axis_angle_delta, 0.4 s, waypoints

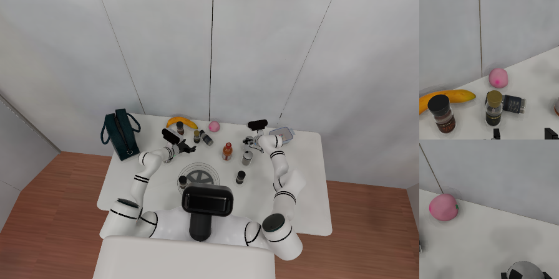R 567 -206 88, 49 17 -85, 32 -95 -1, 49. L 473 117 147, 63 -39 -67, -52 -85 1, 63. Camera -153 -22 1312, 50 3 -87, 9 -100 2

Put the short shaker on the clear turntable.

right position: 0.3 -0.4 8.2; rotation: -0.69 -0.62 0.36 0.7; gripper: 0.5
left position: 4.7 -0.7 -0.6; rotation: -0.22 -0.37 0.90 9.6; gripper: 6.4
